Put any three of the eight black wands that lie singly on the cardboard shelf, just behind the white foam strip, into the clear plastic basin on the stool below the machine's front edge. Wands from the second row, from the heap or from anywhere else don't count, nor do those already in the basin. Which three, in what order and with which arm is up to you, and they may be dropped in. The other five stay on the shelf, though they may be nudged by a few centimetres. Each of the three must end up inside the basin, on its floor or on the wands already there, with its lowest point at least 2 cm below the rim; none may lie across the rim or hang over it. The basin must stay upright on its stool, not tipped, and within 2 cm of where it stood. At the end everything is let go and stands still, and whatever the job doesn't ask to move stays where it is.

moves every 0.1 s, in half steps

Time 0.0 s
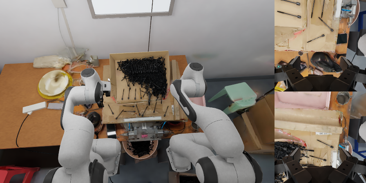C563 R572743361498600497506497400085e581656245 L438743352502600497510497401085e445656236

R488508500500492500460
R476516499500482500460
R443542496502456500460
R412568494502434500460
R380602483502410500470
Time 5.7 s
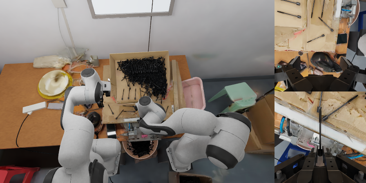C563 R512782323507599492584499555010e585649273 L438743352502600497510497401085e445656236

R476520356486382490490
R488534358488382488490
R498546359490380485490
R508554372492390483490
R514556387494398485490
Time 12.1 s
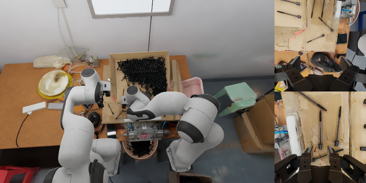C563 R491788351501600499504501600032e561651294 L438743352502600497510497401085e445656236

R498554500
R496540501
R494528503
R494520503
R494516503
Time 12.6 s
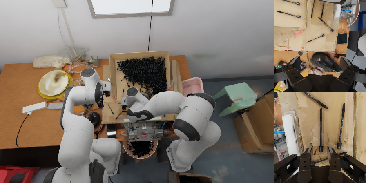C563 R491792351502600499504501600032e557652296 L438743352502600497510497401085e445656236

R494514503
R494514503
R498514502
R500512500
R502508500
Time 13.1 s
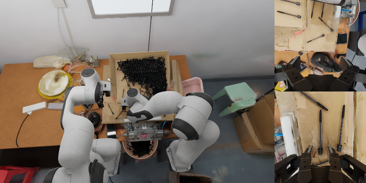C563 R490794351501600500504500600032e556653297 L438743352502600497510497401085e445656236

hold
hold
hold
hold
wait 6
R500496502500500500468
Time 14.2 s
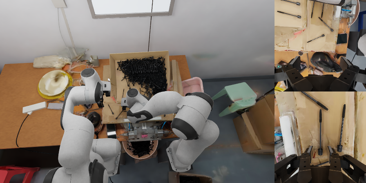C563 R491795351500600500504500600032e556653297 L438743352502600497510497401085e445656236

R500496500500500500468
R500496500500500500471
R500496500500500500481
R500486498500500500490
R501474496500500500490
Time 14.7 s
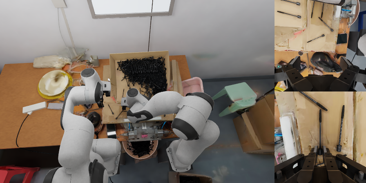C563 R490794351500600500504500600010e556653297 L438743352502600497510497401085e445656236

R502448469500500498490
R504426443499498496490
R507424396499498490490
R515430361500498484490
R529454334501496480490
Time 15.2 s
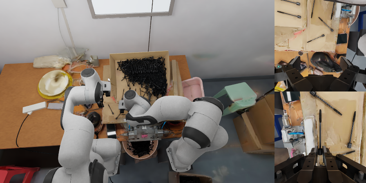C563 R489784341502600498501502600010e564650289 L438743352502600497510497401085e445656236

R540476325503496479490
R557500330505496479490
R570516337507496479490
R581532347507496479490
R588542354505496479490
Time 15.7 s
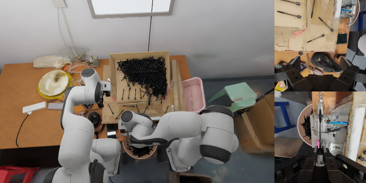C563 R497784307515599499494501600010e575648278 L438743352502600497510497401085e445656236

R589550372505498481490
R585552389503500481490
R568544422504502487490
R549534447503502492490
R526520470
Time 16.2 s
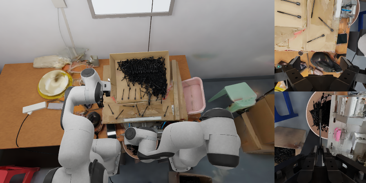C563 R509792290525597501491501600010e577648274 L438743352502600497510497401085e445656236

R510510484
R501504490
R499504492502506502490
R499504492502506502490
R499504492
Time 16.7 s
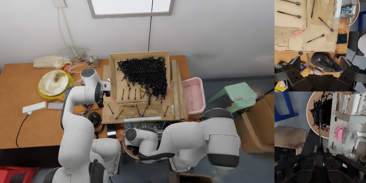C563 R511793289525597501492501600010e578648274 L438743352502600497510497401085e445656236

R499502492
R501502494
hold
hold
hold
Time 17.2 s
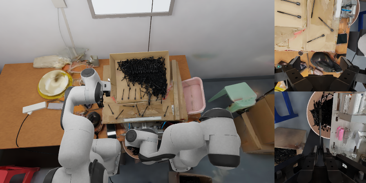C563 R511793288525597502494500600010e578648274 L438743352502600497510497401085e445656236

hold
hold
hold
hold
R500498500500498500522
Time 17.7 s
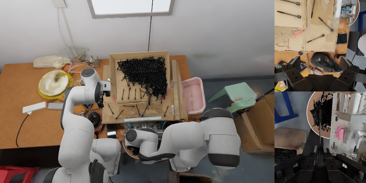C563 R511793288525597501494500600010e578648274 L438743352502600497510497401085e445656236

R500496500500498500522
R493488509500506500521
R488478518500514502512
R473460548501536506500
R458442575501556510500
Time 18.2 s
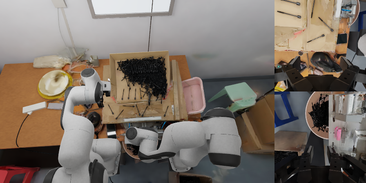C563 R509791291522598500503500600032e579648275 L438743352502600497510497401085e445656236

R449432612502578514500
R447430641502592514500
R456442660504602514500
R465456669506604511500
R478476671508606511500
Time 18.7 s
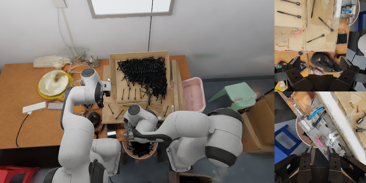C563 R501781314509599495552500585032e581648275 L438743352502600497510497401085e445656236

R486494674509606509500
R495516662509598507500
R502532653511588505500
R504540617508562499500
R502542587504540497500
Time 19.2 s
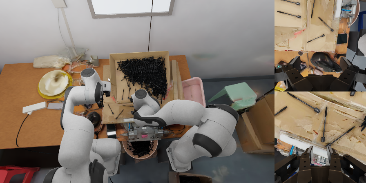C563 R502782343498600499592502539032e574648282 L438743352502600497510497401085e445656236

R497532551501520496500
R492520531501510496500
R493510521501504496500
R495506519
R496504517
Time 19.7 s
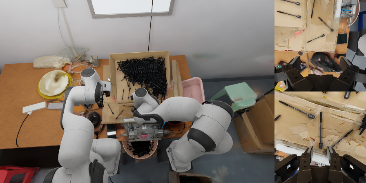C563 R502784346498600499594502533032e570649286 L438743352502600497510497401085e445656236

R496504517
R496504515
R497506510
R499504506
hold
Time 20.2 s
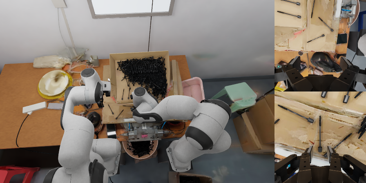C563 R501785349500600500594500533032e569649287 L438743352502600497510497401085e445656236

hold
R501498496
R501496496
R504496497
R504496497
R504496497
R504496497
R504496497
R504496497
R504510497
R503526495
R503542495
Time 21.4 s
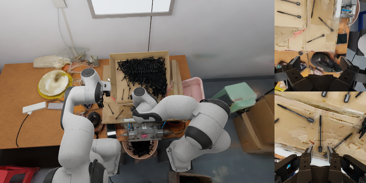C563 R501786348500600499594500533032e568649288 L438743352502600497510497401085e445656236

R503560495
R500560500
R498554500
R496538503
R495526505
